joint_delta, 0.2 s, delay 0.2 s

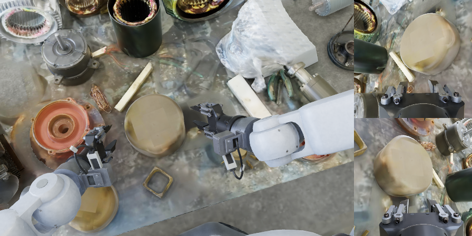R joints -145 -31 77 130 41 -39 17, 433 -125 110, 64 29 -71, 76 -11 64, 40. L joints -5 -24 66 -121 -6 28 15, 466 99 111, 54 -45 -71, -76 11 -64, 44. Camera 132 51 1000, 33 -14 -94, -38 -92 0

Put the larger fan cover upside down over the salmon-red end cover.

R469452479445513540540501 L528451513549508497466499
